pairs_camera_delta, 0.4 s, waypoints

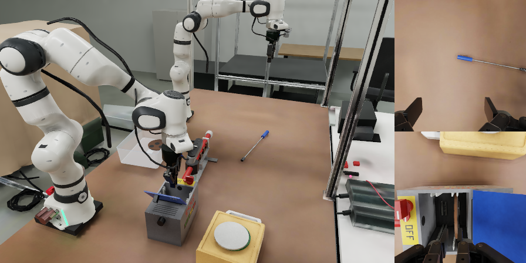R -92 198 1083, 0 88 47, -28 45 -85, 20. L 427 -415 1645, 2 88 47, -37 44 -82, 90. Camera 890, 0 -88 -47

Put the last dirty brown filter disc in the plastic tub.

R: position x=+1 y=+63 z=+33 rotation rx=-0.1 ry=+0.1 rz=-0.2 grip=+1
